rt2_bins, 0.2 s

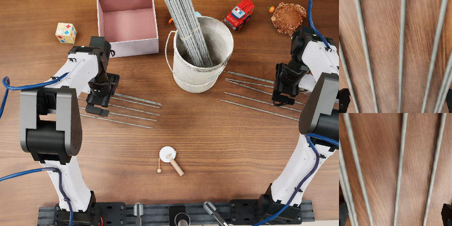R 370 -341 19, -11 3 -99, -95 28 11, 91. L 345 220 19, -12 0 -99, 97 -22 -12, 91. Camera 24 30 894, 31 -1 -95, -2 -100 1

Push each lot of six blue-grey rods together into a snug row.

0 122 130 128 128 129 128 0 122 129 128 128 127 128 0
